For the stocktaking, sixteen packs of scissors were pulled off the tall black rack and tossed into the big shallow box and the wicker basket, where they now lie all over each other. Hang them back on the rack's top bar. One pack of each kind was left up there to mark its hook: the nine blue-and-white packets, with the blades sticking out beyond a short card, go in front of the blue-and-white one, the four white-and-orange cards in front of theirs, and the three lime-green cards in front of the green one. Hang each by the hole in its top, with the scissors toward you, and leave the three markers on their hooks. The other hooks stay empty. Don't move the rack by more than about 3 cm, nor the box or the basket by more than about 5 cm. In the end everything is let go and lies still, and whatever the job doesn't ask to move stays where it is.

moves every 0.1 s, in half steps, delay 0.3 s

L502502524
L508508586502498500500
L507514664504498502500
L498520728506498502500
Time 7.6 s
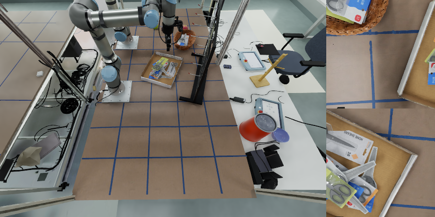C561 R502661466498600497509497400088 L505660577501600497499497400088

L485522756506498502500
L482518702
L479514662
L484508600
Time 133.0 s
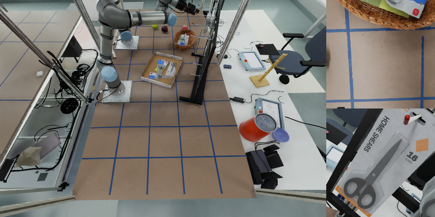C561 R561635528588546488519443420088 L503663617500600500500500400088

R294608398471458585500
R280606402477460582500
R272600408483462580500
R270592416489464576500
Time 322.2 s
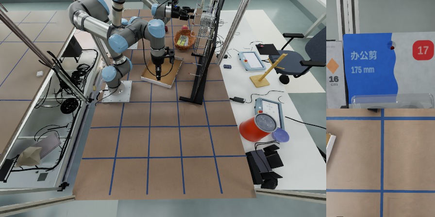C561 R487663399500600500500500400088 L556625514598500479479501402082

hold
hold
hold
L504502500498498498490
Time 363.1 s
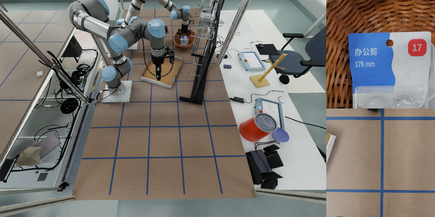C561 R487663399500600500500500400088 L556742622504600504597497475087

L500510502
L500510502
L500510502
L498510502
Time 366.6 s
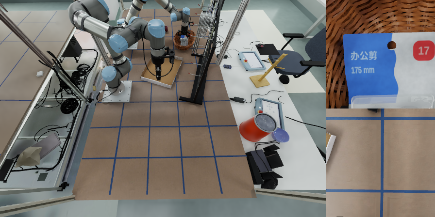C561 R487663399500600500500500400088 L556744622504600504597497475082

L502412498
L502410498
L500410498
L500432498
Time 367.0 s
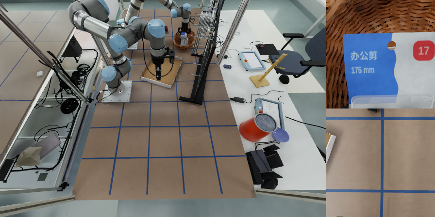C561 R487663399500600500500500400088 L556735622504600504597497475082

L500452498
L502472498
L502486498
L502492498
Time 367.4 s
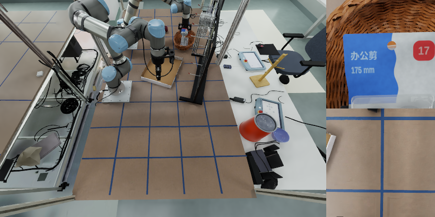C561 R487663399500600500500500400088 L556725622504600504597497475082

L502496498
hold
hold
hold
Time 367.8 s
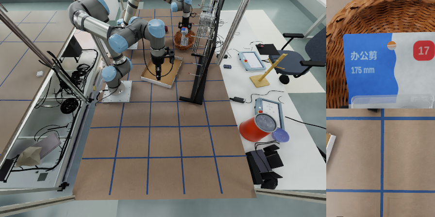C561 R487663399500600500500500400088 L556724622504600504597497475082

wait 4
L500498496502504498490
L500484480504512490490
L497462456510526478490
L491434430513542464490
L482404402519558452490
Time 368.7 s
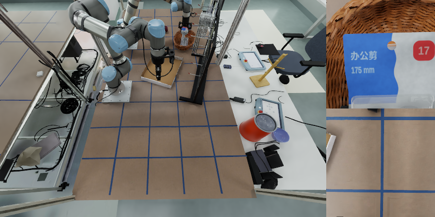C561 R487663399500600500500500400088 L557723622505600504597496475082

L468380381525570442490
L450362365531578433490
L429350355537582429490
L409346356539580427490
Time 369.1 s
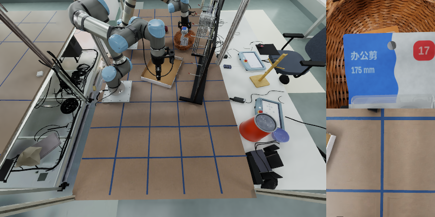C561 R487663399500600500500500400088 L556715613521597508589484457082

L396350364539574429490
L390362380537566435490
L396384402533554443490
L417412429525540458490
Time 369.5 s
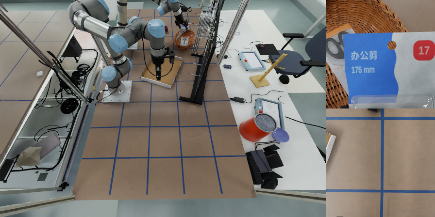C561 R487663399500600500500500400088 L548697595552585509562470427082

L443442455518526472490
L466466477510514484490
L482484488506506492490
L490492496
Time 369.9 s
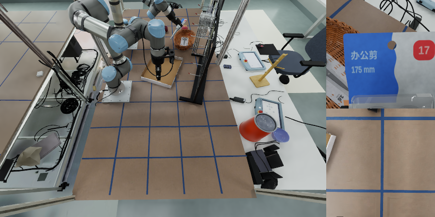C561 R487663399500600500500500400088 L537683584570571505538469413082

L494498498
hold
hold
hold
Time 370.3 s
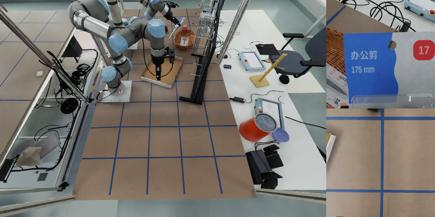C561 R487663399500600500500500400088 L534681582573568505534470411082

hold
L514486488502504496490
L545450455510516482490
L584396401521530464490
L617336336533544441490
L601356352529538449490
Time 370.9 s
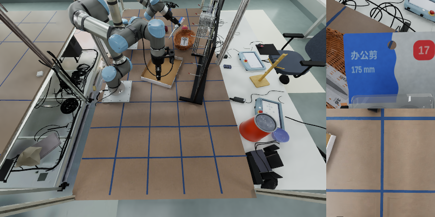C561 R487663399500600500500500400088 L535681582574567505533470411082

L603320304533544435490
L571364349525532450490
L565334303529536437490
L546316269529538427490
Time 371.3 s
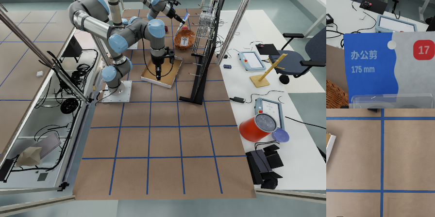C561 R487663399500600500500500400088 L547664565586550499512477404082

L531350307523530440490
L510346292521530436490
L491364308517524440490
L483388338513520450490
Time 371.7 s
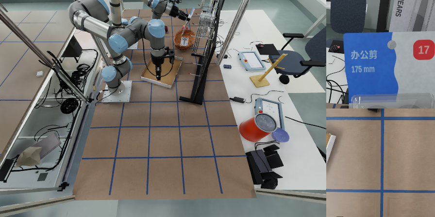C561 R487663399500600500500500400088 L555643541596527489492488401082

L484422384509514464490
L489452428506508478490
L493476462502504488490
L498488482502502494490
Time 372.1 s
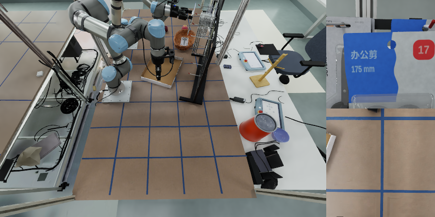C561 R487663399500600500500500400088 L554628520598505481481498402082

L500496492
L502498496
hold
hold
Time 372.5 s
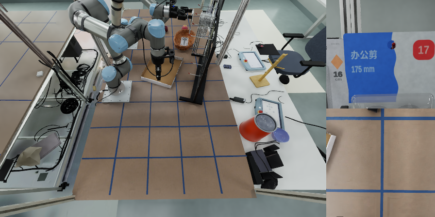C561 R487663399500600500500500400088 L553625515598500479479500402082

hold
hold
hold
L510504498500498502490
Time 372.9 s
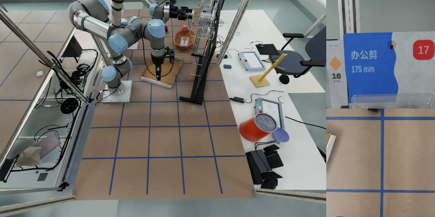C561 R487663399500600500500500400088 L553625515598500479479501402082

L518508496
L518508496
L522506494
L524504494
L522502494
L522502496
L522502496
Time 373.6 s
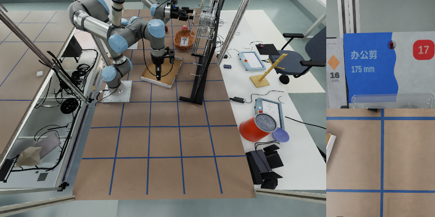C561 R487663399500600500500500400088 L556626514598501480480500402082

L522504496
L522506496
L518506498
L516508498
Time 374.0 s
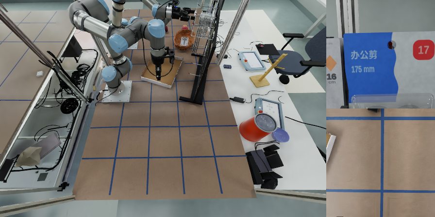C561 R487663399500600500500500400088 L558626513598501480480500402082

L516508498
L514508498
L514504498500502500490
L514502498500506500490
